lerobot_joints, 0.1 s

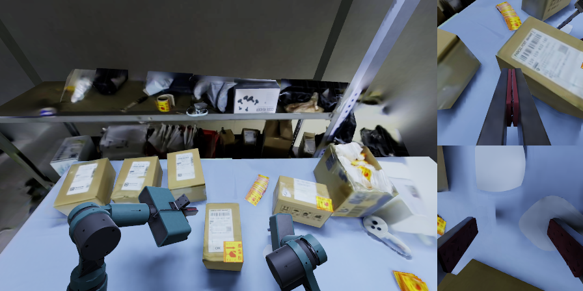R joints 104 -121 54 101 -36 -100 -65, 426 -174 26, 36 1 -93, -93 1 -36, 66. L joints -91 -119 143 -135 18 104 24, 469 82 151, 40 -59 -70, -82 -57 1, 0. Base. Camera 206 3 665, 74 0 -68, 1 -100 0
{"right_j1.pos": 103.8, "right_j2.pos": -121.3, "right_j3.pos": 53.7, "right_j4.pos": 101.1, "right_j5.pos": -36.1, "right_j6.pos": -100.3, "right_j7.pos": -65.3, "right_grip.pos": 76, "left_j1.pos": -91.0, "left_j2.pos": -119.4, "left_j3.pos": 143.1, "left_j4.pos": -135.3, "left_j5.pos": 17.6, "left_j6.pos": 104.2, "left_j7.pos": 23.5, "left_grip.pos": 0, "forward.pos": 0.0, "left.pos": 0.0, "turn_left.pos": 0.0}

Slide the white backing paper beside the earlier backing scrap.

{"right_j1.pos": 102.9, "right_j2.pos": -120.9, "right_j3.pos": 53.5, "right_j4.pos": 102.3, "right_j5.pos": -36.2, "right_j6.pos": -100.6, "right_j7.pos": -65.8, "right_grip.pos": 77, "left_j1.pos": -91.0, "left_j2.pos": -119.4, "left_j3.pos": 143.1, "left_j4.pos": -135.3, "left_j5.pos": 17.6, "left_j6.pos": 104.2, "left_j7.pos": 23.5, "left_grip.pos": 0, "forward.pos": 0.0, "left.pos": 0.0, "turn_left.pos": 0.0}
